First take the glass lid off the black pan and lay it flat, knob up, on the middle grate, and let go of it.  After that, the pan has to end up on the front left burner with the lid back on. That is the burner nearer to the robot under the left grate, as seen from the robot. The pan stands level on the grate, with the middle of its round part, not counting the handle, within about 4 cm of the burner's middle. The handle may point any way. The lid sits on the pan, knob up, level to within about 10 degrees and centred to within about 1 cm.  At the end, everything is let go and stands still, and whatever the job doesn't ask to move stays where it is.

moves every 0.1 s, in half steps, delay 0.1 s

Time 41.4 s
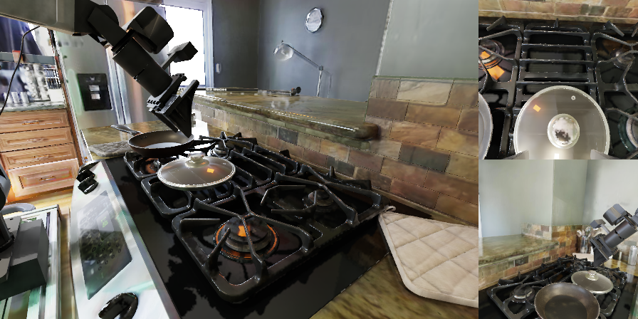C520 R470541390559574533555493416074

R505508490505506511500
R505508490505506511500
R500510494505504509500
R498510499505502509500
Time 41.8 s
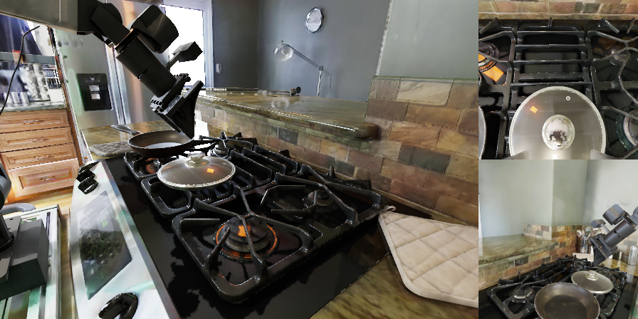C520 R472541388559574532552495415074

R494510502505502509500
R494508502503500510500
R494508500502500508500
R494508500502500508500
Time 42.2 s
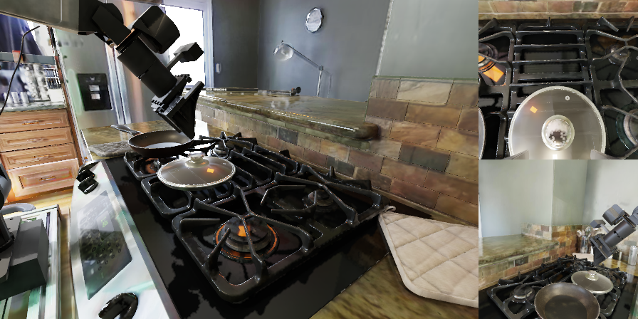C520 R472542389558575532552496414074

R493508498502500506500
R496506499
R498506499
R498504501
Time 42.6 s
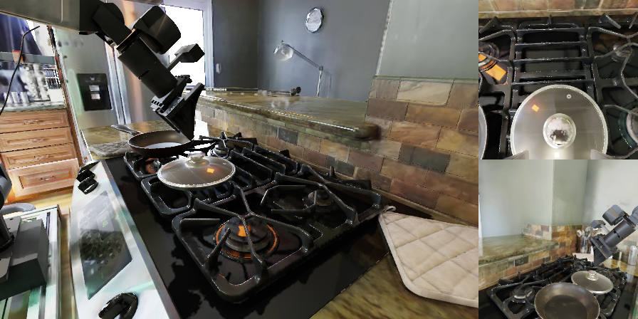C520 R471542389557576532552498414074

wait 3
R509520503
R519540509
R524556512
R527558513
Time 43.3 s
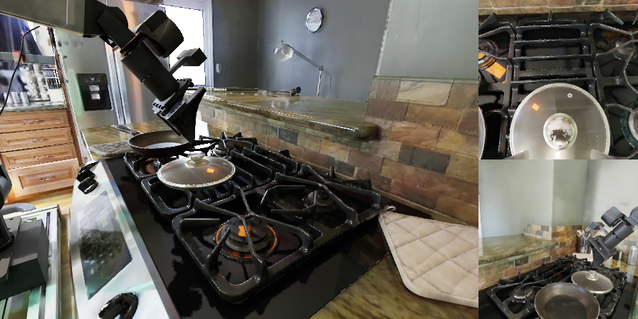C520 R473546389555577532552498414074

R525550514
R527536513505500494500
R525528514506500492500
R520520511504500493500
